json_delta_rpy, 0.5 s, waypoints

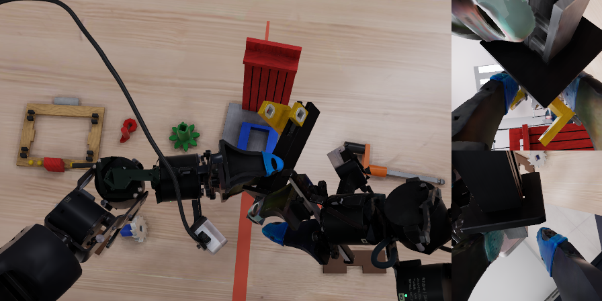R 211 -22 184, 5 79 -61, -39 -54 -74, 27. L 282 -34 183, 20 -98 -5, 8 6 -99, 34. Camera 45 9 909, 33 3 -94, 9 -100 0

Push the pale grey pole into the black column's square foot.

{"right": {"position": {"x": -2.0, "y": 0.3, "z": 1.3}, "rotation": {"roll": 1.0, "pitch": 0.1, "yaw": 0.9}}, "left": {"position": {"x": 0.1, "y": 0.1, "z": -0.1}, "rotation": {"roll": 0.0, "pitch": 0.1, "yaw": 0.0}, "grip": 0.00}}
